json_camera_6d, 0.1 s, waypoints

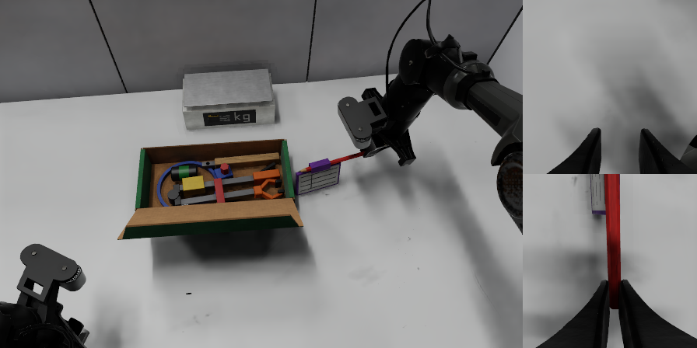R 189 -43 746, -20 50 84, -32 -84 43, 7. L -258 219 579, 10 36 93, 91 35 -23, 24. Camera 677, 0 -55 -84
{"right": {"position": [0.189, -0.043, 0.746], "rotation": [-0.925, 0.187, -0.332, -0.325, -0.843, 0.429], "gripper": 0.007}, "left": {"position": [-0.258, 0.219, 0.579], "rotation": [0.407, -0.866, 0.292, 0.908, 0.348, -0.234], "gripper": 0.024}}

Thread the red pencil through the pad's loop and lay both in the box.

{"right": {"position": [0.193, -0.040, 0.728], "rotation": [-0.949, 0.080, -0.306, -0.222, -0.857, 0.465], "gripper": 0.000}, "left": {"position": [-0.258, 0.218, 0.579], "rotation": [0.398, -0.869, 0.295, 0.912, 0.338, -0.232], "gripper": 0.025}}
